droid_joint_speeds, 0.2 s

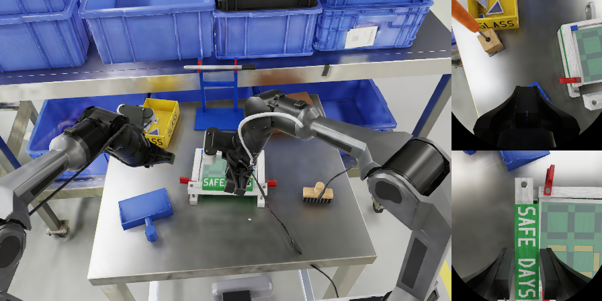R joints 38 103 -84 13 62 -50, 289 -14 90, 5 30 -95, 99 -12 1, 28. L joints -24 86 -65 6 47 -9, 345 167 111, 43 -12 -90, -31 -95 -2, 0. Camera -196 19 736, 67 -4 -75, -7 -100 -2

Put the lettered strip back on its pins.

[-0.03, 0.06, 0.03, 0.03, -0.03, -0.07, 1.00, 0.01, 0.01, -0.01, -0.02, 0.02, 0.02, 1.00]
